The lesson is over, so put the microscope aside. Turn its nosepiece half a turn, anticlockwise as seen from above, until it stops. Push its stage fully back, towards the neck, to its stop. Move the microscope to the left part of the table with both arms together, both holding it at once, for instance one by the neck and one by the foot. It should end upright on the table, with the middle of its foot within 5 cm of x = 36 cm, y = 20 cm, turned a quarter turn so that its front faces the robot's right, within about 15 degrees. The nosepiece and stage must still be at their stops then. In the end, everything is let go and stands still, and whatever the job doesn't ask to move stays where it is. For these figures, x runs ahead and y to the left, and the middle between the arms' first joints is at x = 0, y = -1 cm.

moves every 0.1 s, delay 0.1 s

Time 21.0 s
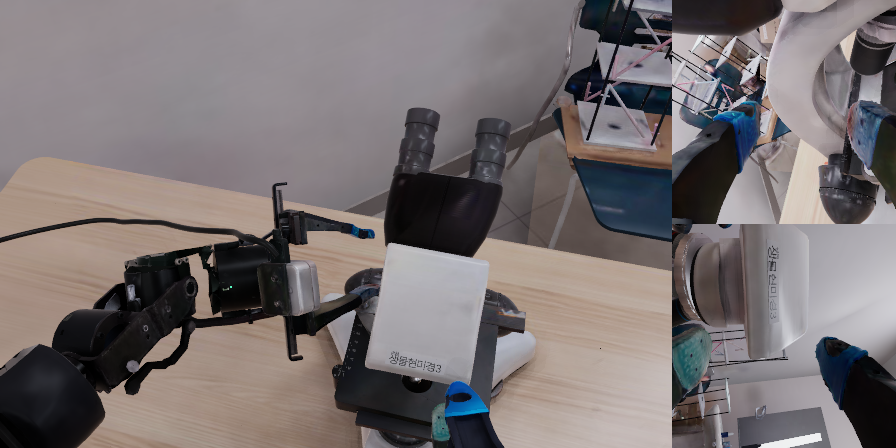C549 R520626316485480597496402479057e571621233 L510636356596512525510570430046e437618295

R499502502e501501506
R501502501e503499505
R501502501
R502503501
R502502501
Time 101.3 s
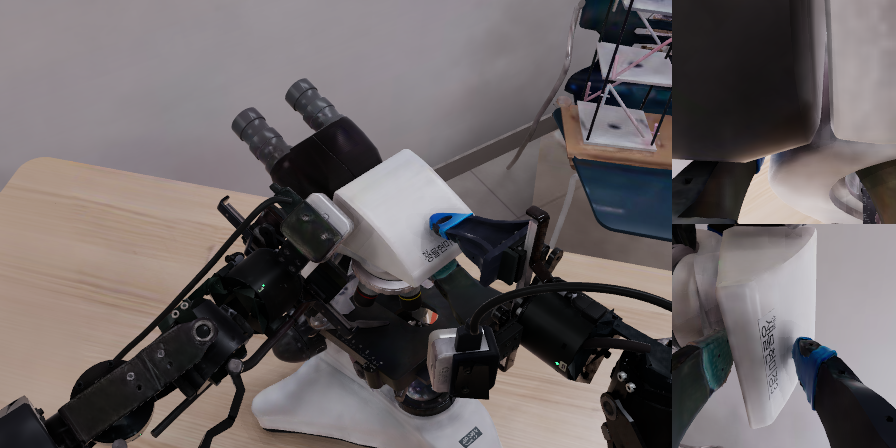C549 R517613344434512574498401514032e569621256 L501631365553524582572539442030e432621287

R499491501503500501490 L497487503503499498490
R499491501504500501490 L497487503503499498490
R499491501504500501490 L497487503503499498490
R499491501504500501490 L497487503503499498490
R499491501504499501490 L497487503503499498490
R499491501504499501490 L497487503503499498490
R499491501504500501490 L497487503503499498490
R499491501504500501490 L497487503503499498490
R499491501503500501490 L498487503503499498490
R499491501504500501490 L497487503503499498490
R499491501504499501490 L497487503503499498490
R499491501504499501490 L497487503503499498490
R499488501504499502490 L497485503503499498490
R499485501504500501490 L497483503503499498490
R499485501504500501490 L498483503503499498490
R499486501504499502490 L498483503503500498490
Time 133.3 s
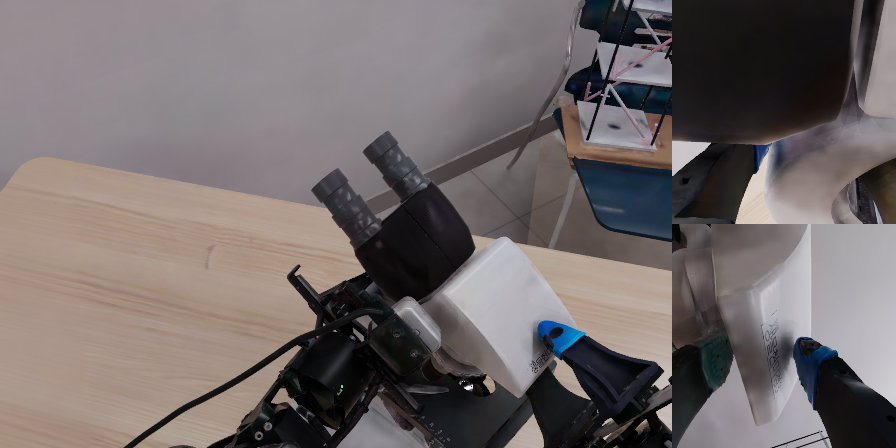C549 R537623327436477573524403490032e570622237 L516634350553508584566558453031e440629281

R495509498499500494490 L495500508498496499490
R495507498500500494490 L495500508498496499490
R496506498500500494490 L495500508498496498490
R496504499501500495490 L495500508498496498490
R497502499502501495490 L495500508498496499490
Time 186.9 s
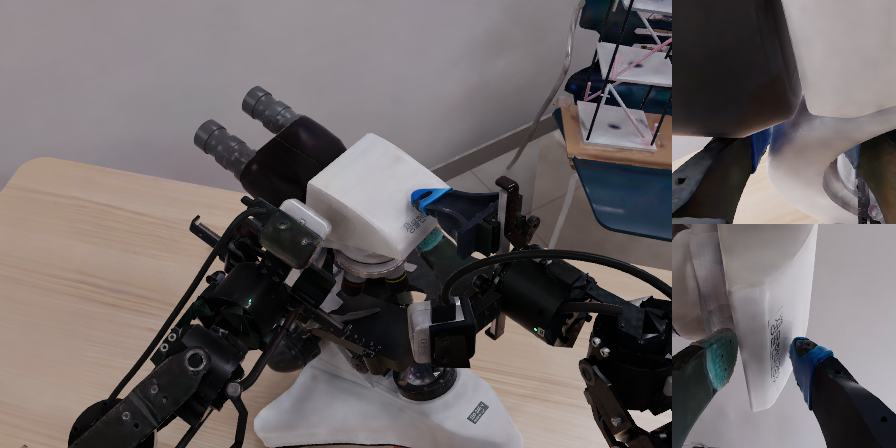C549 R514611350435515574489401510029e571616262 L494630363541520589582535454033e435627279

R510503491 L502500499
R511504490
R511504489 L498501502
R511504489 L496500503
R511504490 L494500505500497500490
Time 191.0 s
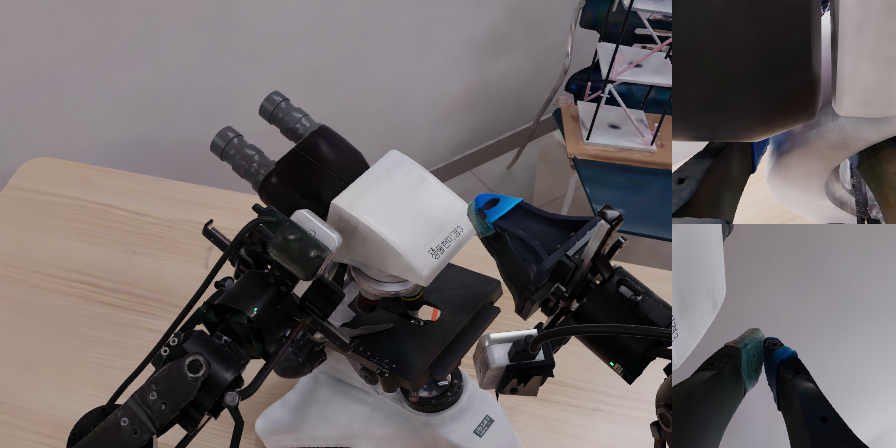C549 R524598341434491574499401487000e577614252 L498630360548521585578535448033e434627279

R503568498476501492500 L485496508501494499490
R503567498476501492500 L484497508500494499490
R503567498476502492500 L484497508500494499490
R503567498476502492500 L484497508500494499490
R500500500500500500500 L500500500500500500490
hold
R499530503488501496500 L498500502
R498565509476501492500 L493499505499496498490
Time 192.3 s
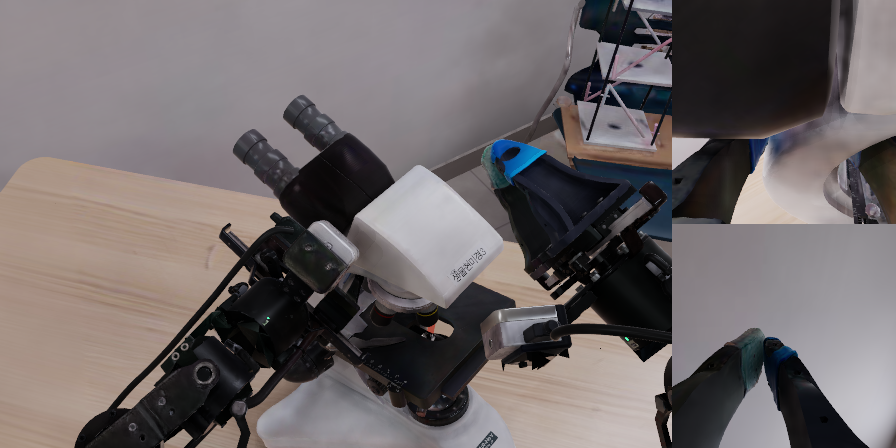C549 R524582338434471569507406467000e576614254 L502631357552521583574537444035e435627279

R500565510476501492500 L489499512499494498490
R500565510476502493500 L488499513498493498490
R500566510475502493500 L488499513498493498490
R500565510476502493500 L488499513498493497490
R500565510476502492500 L488499513498493498490
R500565510475502492500 L488499513498493498490
R500565510476502492500 L488499513498493498490
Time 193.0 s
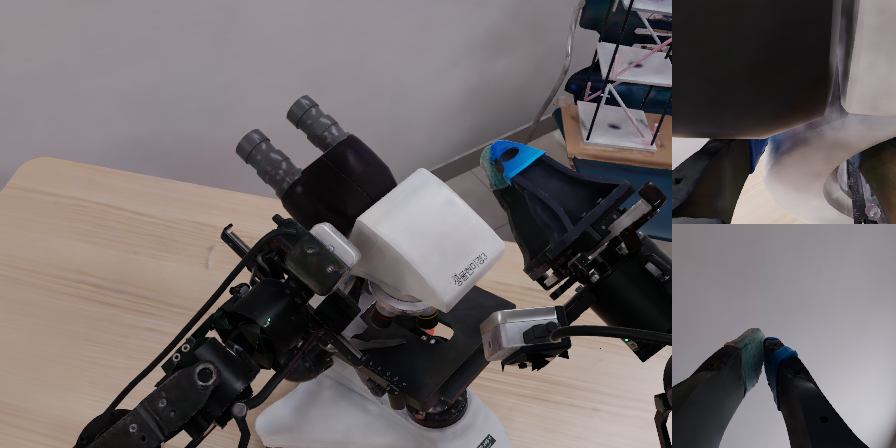C549 R524582338434471569507406467000e576614253 L502631357553521582574537443035e435627279

R501565510476502492500 L488499513498493498490
R501565510476502493500 L488499513498493497490
R503563507477502493500e501501490 L488499513498493498490
R510555500482502495500e505498482 L488499513498493498490
R516547492487501496500e509494474 L488499513498493497490
R518542488489501496500e510491471 L488499513498493497490
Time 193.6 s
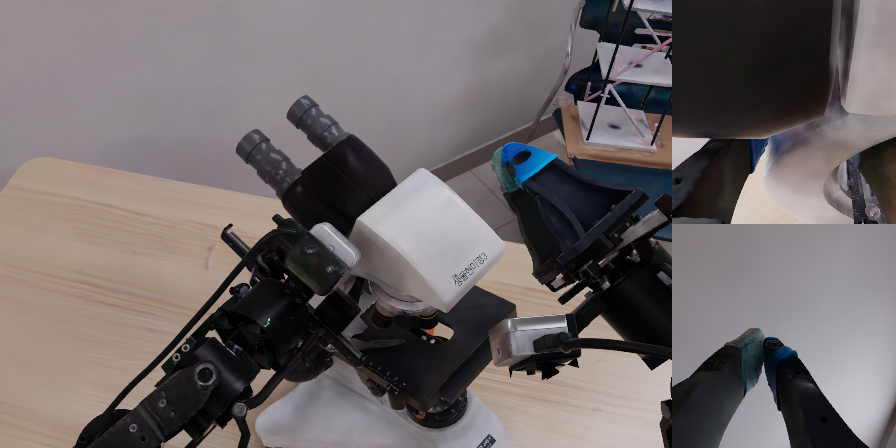C549 R527579334435463566510409459000e578613251 L502631357553521582574537443035e435627279

R516542490488501496500e509490473 L488499513498493498490
R509548498484500495500e506493480 L488499513498493498490
R503555509479501494500e502497488 L488499513498493498490
R500558515476501494500 L488499513498493498490
R499559516475501494500 L488499513498493498490
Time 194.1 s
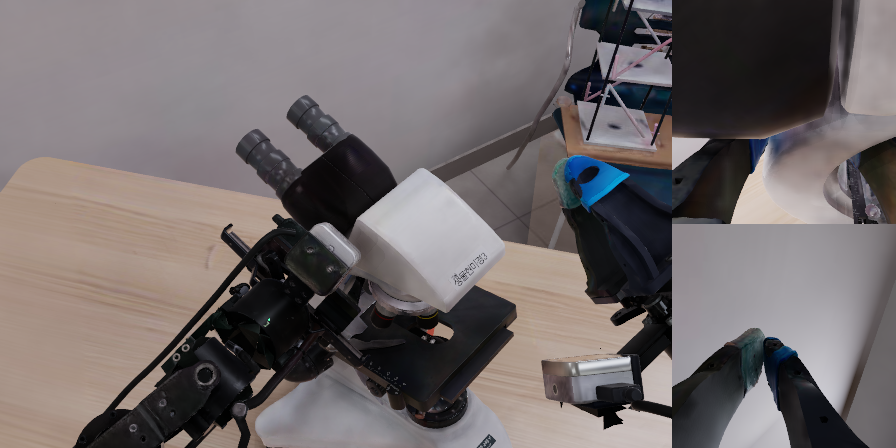C549 R532574327435453560513416448000e581610244 L502631357553521582574537443035e435627279

R499559517475502493500 L488498513498493497490
R500559517475502493500 L488499513498493497490
R499558516476501494500 L488499513498493498490
R500559517476502494500 L488498513498493498490
R500559518475502494500 L488499513498493498490
R500559517475502493500 L488499513498493497490
R500559517476502493500 L488499513498493498490
R499558517476502494500 L488499513498493498490
R500559518475502494500 L488499513498493497490
R500559518475501494500 L488499513498493498490
R500559517475501494500 L488499513498493498490
R500500500500500500500 L488498513498493497490
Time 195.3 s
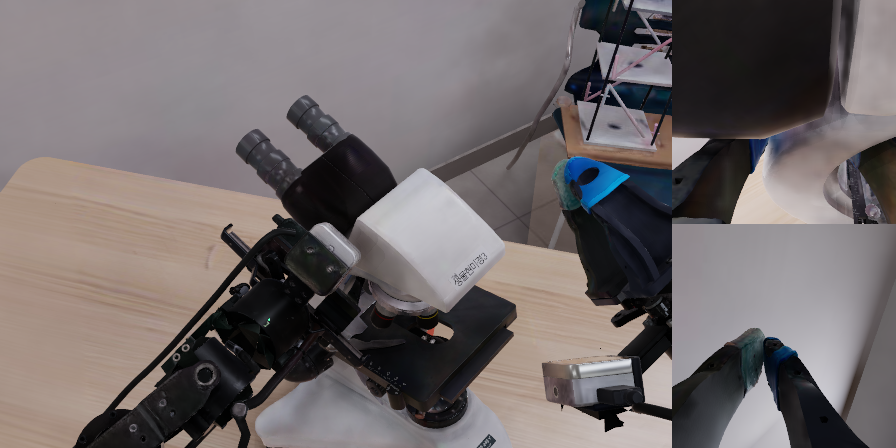C549 R532574326435453560513416448000e581610245 L502631357553521582574537443035e435627279

L488499513498493498490
R498526512487500497500 L488499513498493498490
R496554527475501494500 L488499513498493498490
R497555528475502494500 L488499513498493498490
R497554528475502494500 L488499513498493498490
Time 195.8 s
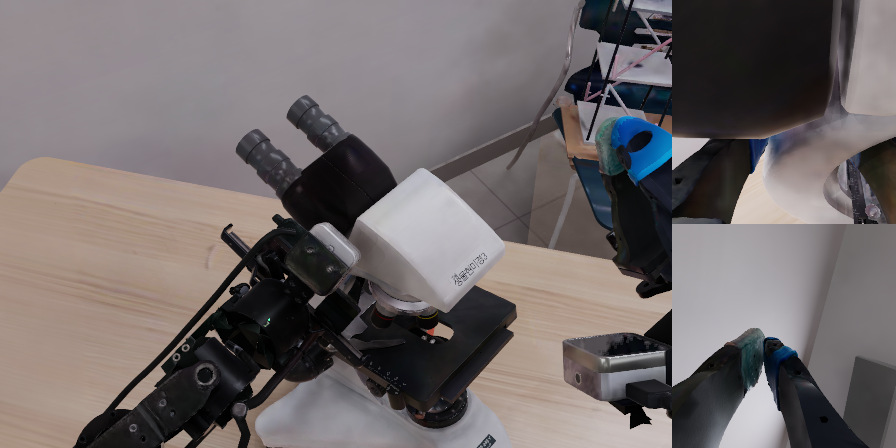C549 R533560319438437547519430431000e580610246 L502631357553521582574537443035e435627279

R497554527475502494500 L489499512499493498490
R497555527475502494500 L491499511499493499490
R497555528475502494500 L493499508500493500490
R497554528475502493500 L494499507501492500490
R497553527476502494500 L495499507501492500490
R497553527476502494500 L495499507501491500490
R498553528475502494500 L495499508501491500490
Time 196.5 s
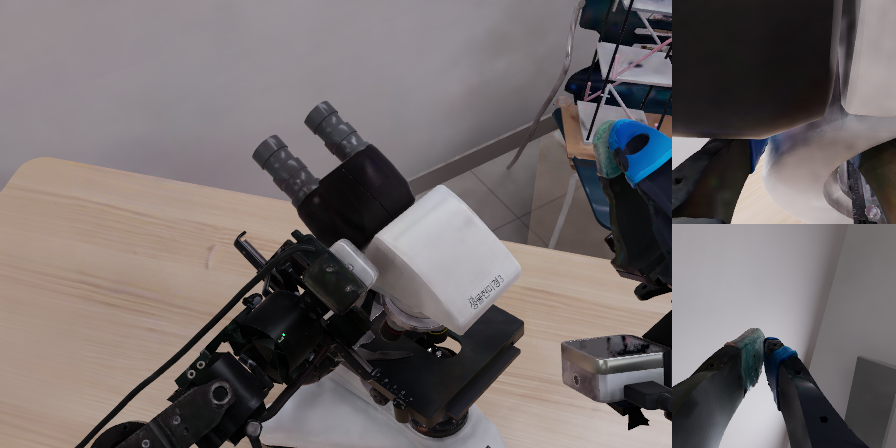C549 R533560320438438547519430431000e580610246 L506631354553519583570545445035e436628278

R498553528475502494500 L494499508501491500490
R497553527475502494500 L493499510501491500490
R498554527475502494500 L492499511501490500490
R498553527476502494500 L500500500500500500490
R497553528476501494500 L500500500500500500462
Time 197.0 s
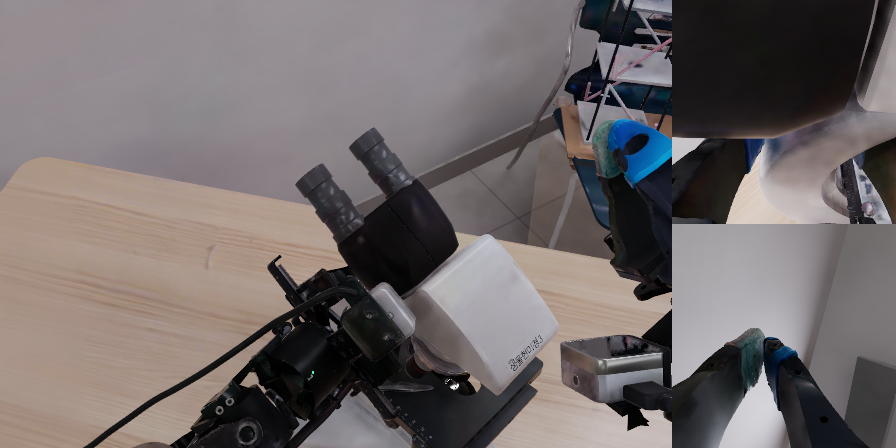C549 R533560319438438547519430431000e580610246 L513634347559520578561552440039e437629277

R498553528475502494500 L495499506500498500461
R498554528475502494500 L494498506500498500461
R498554527475502494500 L495498506
R498553528475502494500 L495498506
R498553528476502494500 L495498506
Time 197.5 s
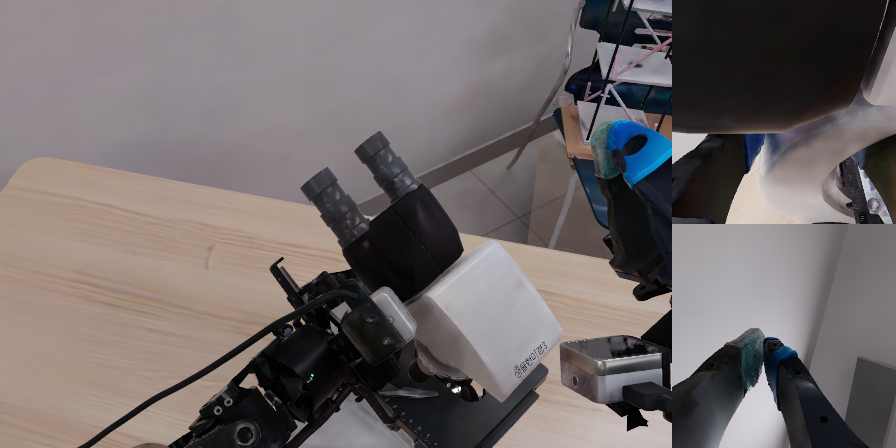C549 R533560319437438547519430432000e580611246 L513634347559521578561552440039e436628277

R498554528476502494500 L495498506500498499514
R498553528475502494500 L495498506
R498553528475502494500 L495497505
R498553528475502494500 L496499504501498501491
R498553528475502494500 L497500503501498501490
R498554527475502494500 L496499504501498500494
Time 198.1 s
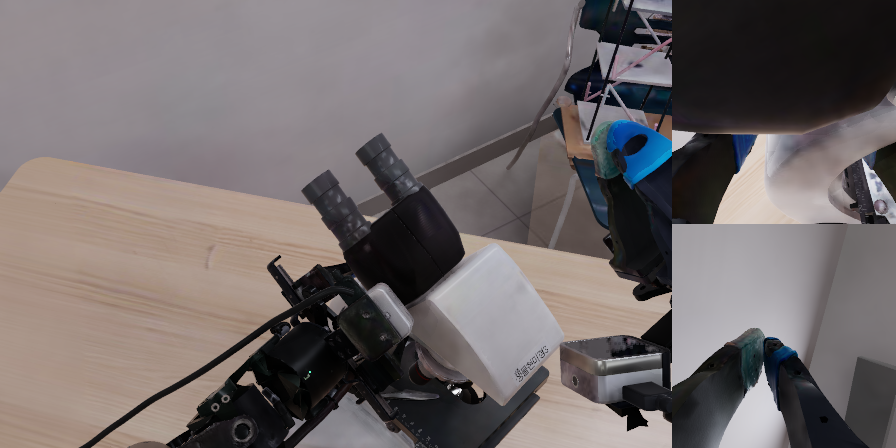C549 R533560319437438547519430432000e580611246 L512634347559521578561551439043e436628278

R498554527476502494500 L495498505
R498553528476502494500 L495498505
R498552528475502494500 L495498505
R498553528475502494500 L495498505502496501500
R498554528475502494500 L494499505504494501500
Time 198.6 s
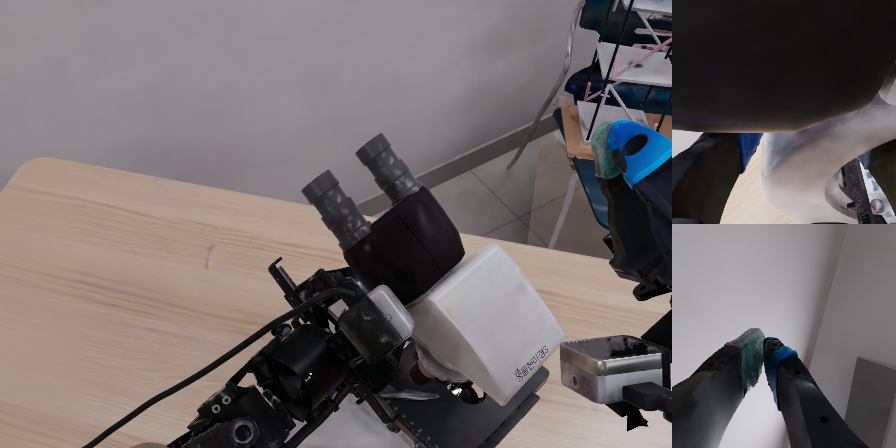C549 R533560319438438547519430432000e580611246 L512634347559521578562551440043e436629277

R498554528475502494500 L494499504505493502500
R498553527475502494500 L495500503505493502500
R498553527475502494500 L495500503504493502500
R498554528476502494500 L495501502504494501500
R498554528476502494500 L495502502504494502500
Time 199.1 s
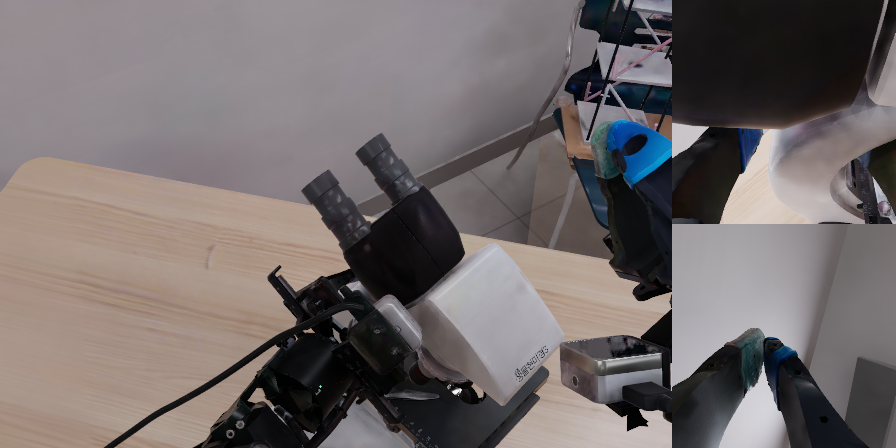C549 R533560319438438547519430431000e580611246 L511633347552515584565557450043e438630276

R498553528475502494500 L496503502504494502500
R498553528475502494500 L496504501502495501500
R498553528475502494500 L497503501
R498554528475502494500 L498503501
R498554528475502494500 L498503501
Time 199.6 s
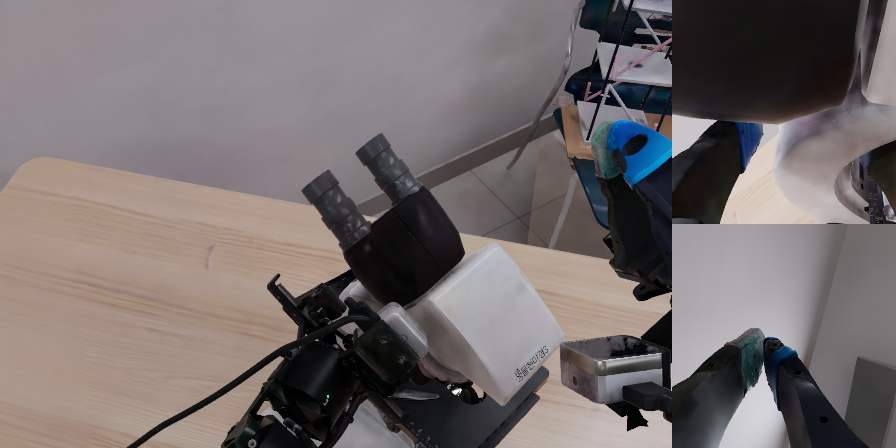C549 R533560319438438547519430431000e580611246 L511633347548512587567559455043e440631275

R498553527475502494500 L498503501
R498553527475502494500 L497503501
R498554528475502494500 L497503501
R498554528475502494500 L498503501
R498553528476502494500 L498503501
R498553528476502494500 L498503501
R498553528475502494500 L498502501
R498554528475502494500 L498502501
R498554528475502494500 L498502501
R498553528475502494500 L495505498501495504500
R498553527475502494500 L492508496503490508500
R498554528475502494500 L490512494503487509504
R498554528475502494500 L487516492502486509500
R498553528475502494500 L486516486499491506500
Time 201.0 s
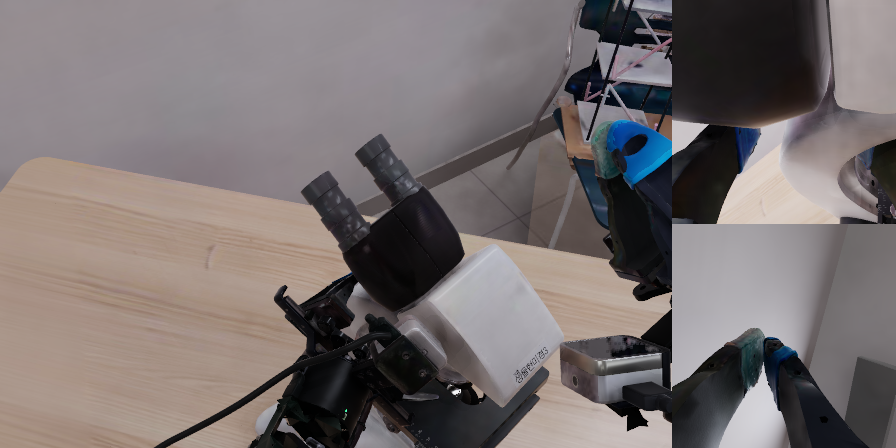C549 R533560319438438547519430431000e580611246 L510632346534506594566569471048e442632273

R498553527476502494500 L485515481495496503500
R498554528476502494500 L484517479493497503500
R498553528475502494500 L485517478494497503500e490501478
R498553528475502494500 L485516476494497503500e490500475
R498554528475502494500 L485517475492497503500
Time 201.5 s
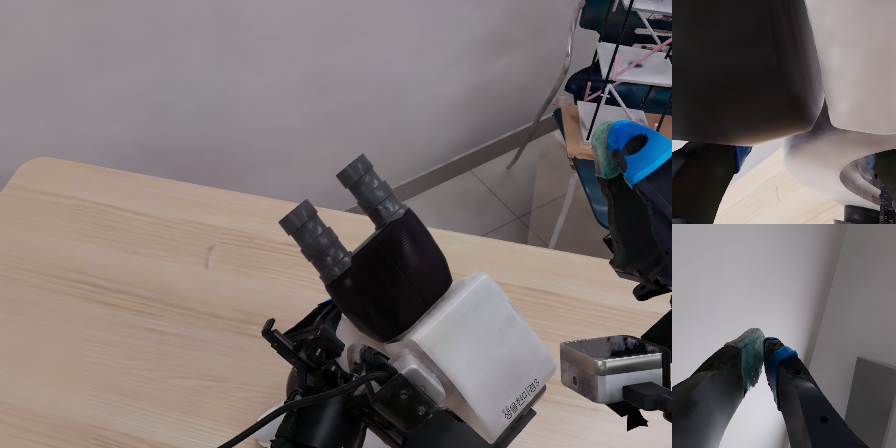C549 R533560319438437547519430431000e580611246 L506631339532503595566571476048e441633269

R498554528475502494500 L487517477491497503500
R498553528475502494500 L500500500500500500500
R498553528475502494500 L500500500500500500500
R498554527475502494500 L502500501
R498553527476502494500 L503499503
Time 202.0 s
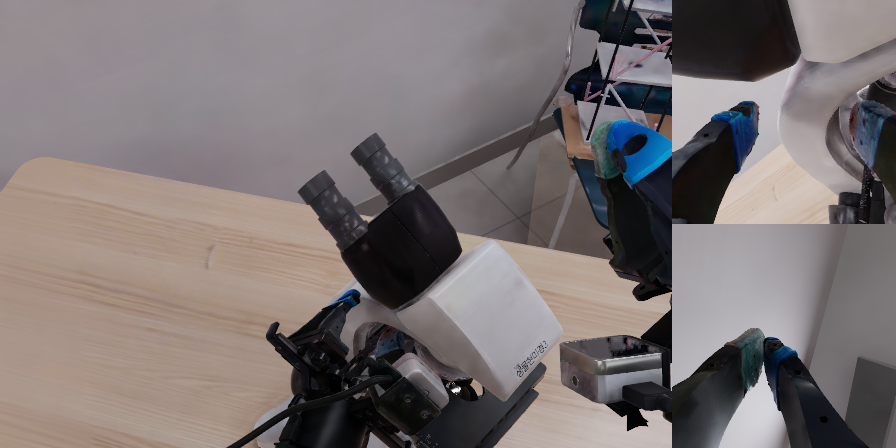C549 R533560319438438547519430432000e580611246 L508633341533504594566570473048e442633268

R498553528476502494500 L501499501
R498553528475502494500 L501498501
R498553528475502494500 L501498501
R498554528475502494500 L501498501
R498553528475502494500 L501498500
R498553527475502494500 L501498500
R498554527476502494500
R498554528476502494500
R498553528475502494500
R498553528475502494500
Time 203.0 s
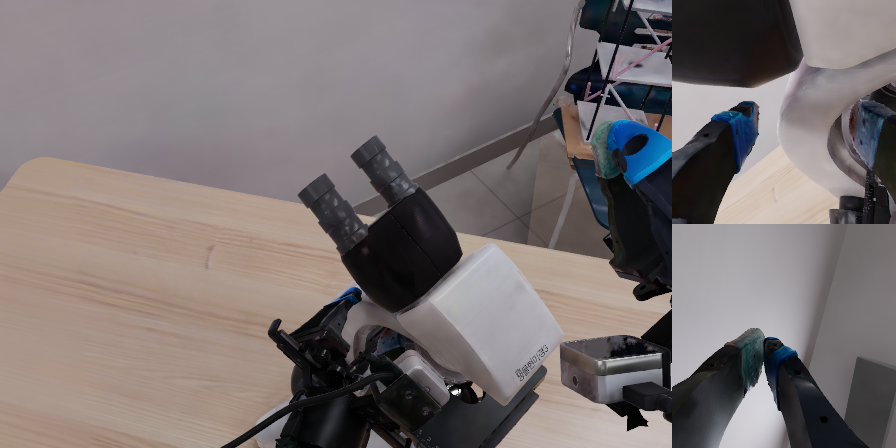C549 R533560319438437547519430431000e580611246 L508633341533505594566570473048e442633269

R498554528475502494500
R498554528475502494500
R498553528475502494500
R498553528475502494500
R499540520481502495500
R499538519482502495500
R499538519482501495500
R499537519482501496500
